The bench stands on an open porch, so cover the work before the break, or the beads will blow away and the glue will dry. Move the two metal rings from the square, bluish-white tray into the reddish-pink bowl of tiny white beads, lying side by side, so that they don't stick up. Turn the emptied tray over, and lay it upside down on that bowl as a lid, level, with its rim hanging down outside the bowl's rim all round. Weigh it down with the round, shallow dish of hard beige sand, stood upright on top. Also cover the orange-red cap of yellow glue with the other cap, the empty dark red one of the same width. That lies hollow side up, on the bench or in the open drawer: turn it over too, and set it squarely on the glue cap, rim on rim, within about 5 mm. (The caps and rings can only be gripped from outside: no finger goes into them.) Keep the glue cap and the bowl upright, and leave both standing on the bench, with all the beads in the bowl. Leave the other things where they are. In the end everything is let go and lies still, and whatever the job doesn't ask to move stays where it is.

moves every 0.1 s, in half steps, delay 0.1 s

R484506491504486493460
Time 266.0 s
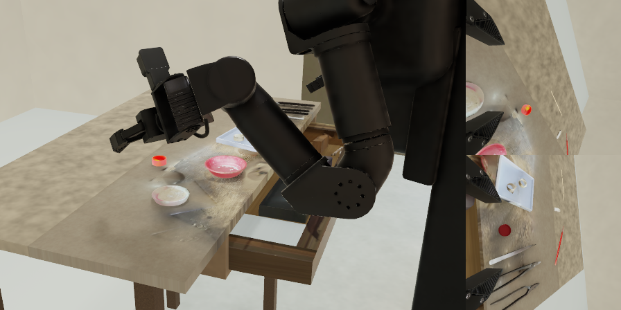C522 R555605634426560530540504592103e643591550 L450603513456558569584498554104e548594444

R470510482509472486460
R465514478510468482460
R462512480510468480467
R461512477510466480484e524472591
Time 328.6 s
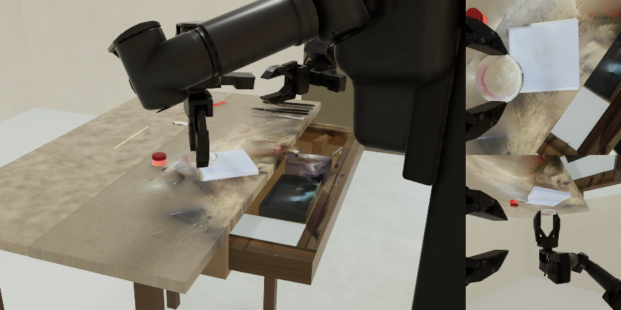C522 R521595598429500430500400499052e624548625 L481624535500600500522500402075e469549451

L525498539500508500490
L512498523
L510498520
L510498520500502500490e493490523
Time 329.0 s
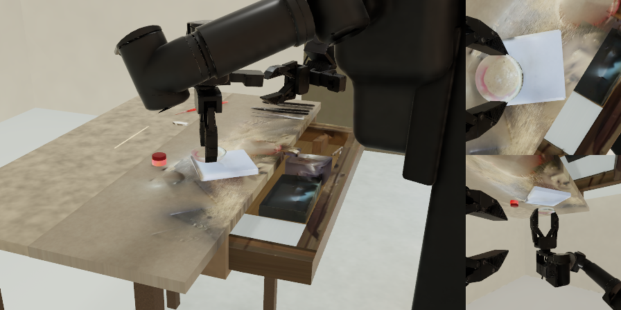C522 R521595598429500430500400499052e624548625 L486624543500600500517500401075e469552460

L512496521500504500490e493486523
L505494518501504503490
L504496514
L505498510
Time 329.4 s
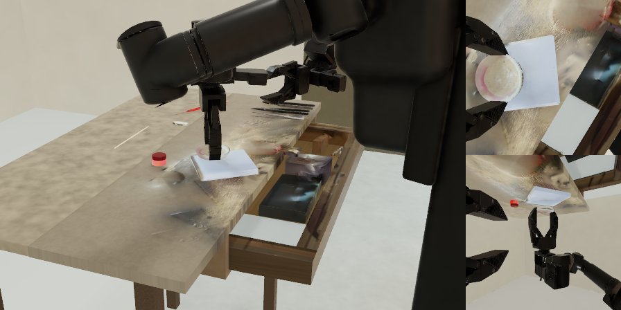C522 R521595598429500430500400499052e624548625 L489624547500600500515500401075e468551465

L505498512500502500490
L505498512e494486513
L505498510500502500490e494484513
L500494508
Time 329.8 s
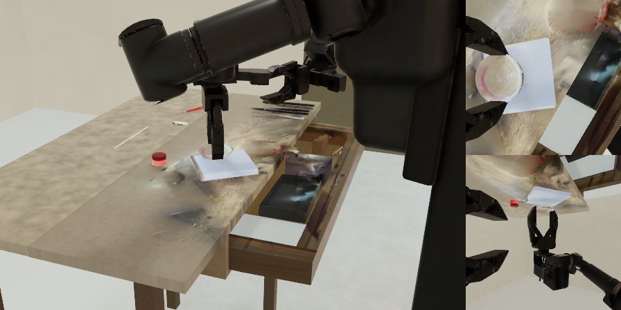C522 R521595598429500430500400499052e624548625 L490624548501600499514499401075e468551467

L499496504
hold
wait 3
L514508502
L530518503
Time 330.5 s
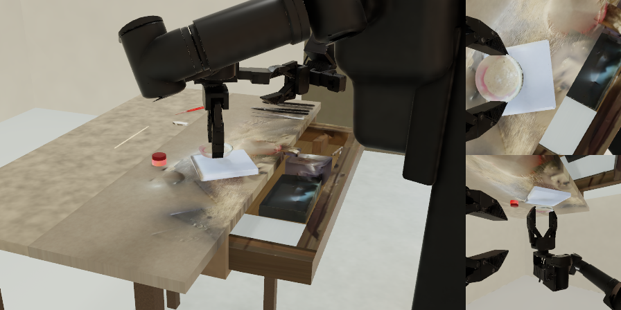C522 R521595598429500430500400499052e624548625 L490624549500600500514500401075e468550468

L533526502
L523526501
L509520499
L504514499
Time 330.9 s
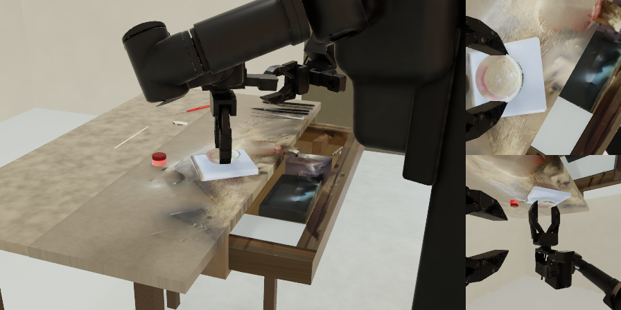C522 R521595598429500430500400499052e624548625 L495628550500600500513500401075e468552470

L501506498500502500518
L503502499500502500518e497492501
L500502500500500500515
L498500499500500500507
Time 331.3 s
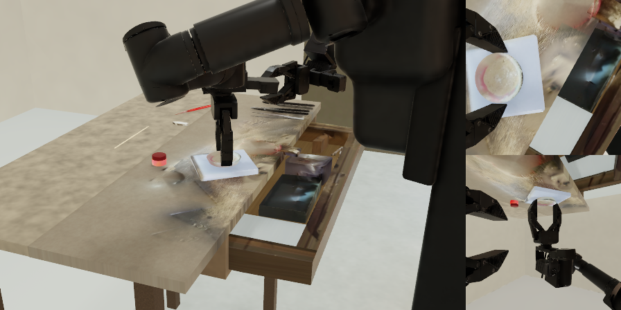C522 R521595598429500430500400499052e624548625 L495629550500600500513500401088e468552471

hold
hold
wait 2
L500470500
L500440500
